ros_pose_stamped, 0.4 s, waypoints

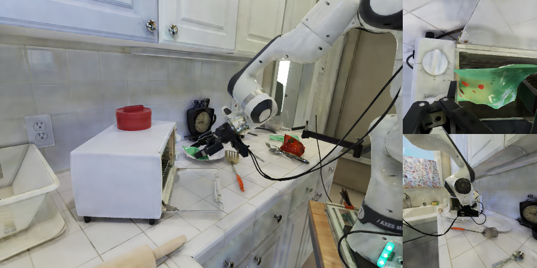R 591 -64 109, 73 43 -52, -52 86 -2, 77. Camera 332 655 418, 29 -91 -29, -95 -32 4
pose: {position: {x: 0.5907, y: -0.0636, z: 0.1095}, orientation: {x: -0.238, y: 0.840, z: 0.124, w: 0.472}}
gripper: {position: 0.0766}

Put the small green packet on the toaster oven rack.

pose: {position: {x: 0.5959, y: 0.0215, z: 0.1265}, orientation: {x: -0.165, y: 0.827, z: 0.105, w: 0.527}}
gripper: {position: 0.0370}
